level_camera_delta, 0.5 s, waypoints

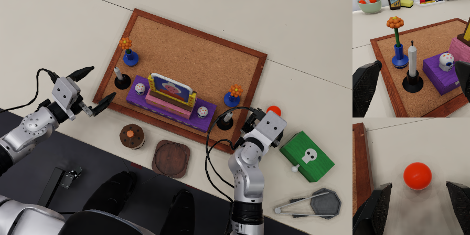R 239 808 178, 53 51 68, 79 0 -62, 60. L -179 731 253, 72 22 66, 68 0 -73, 80. Camera 849, 0 97 22, 100 0 0

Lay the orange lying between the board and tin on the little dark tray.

R518523523498500500502 L500500500500500500501
